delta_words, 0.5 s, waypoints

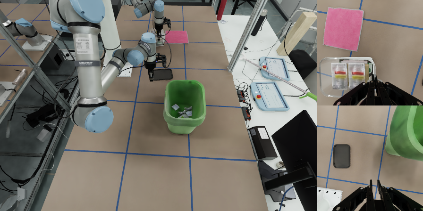R -57 816 786, 0 100 0, 9 0 -100, 20. L -7 891 1363, -2 100 9, 16 9 -98, 3. Camera 1021, -1 82 57, 100 1 0

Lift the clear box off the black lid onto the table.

R right 0 tipaway 0 close 1 L down 30 tipaway 0 close 3
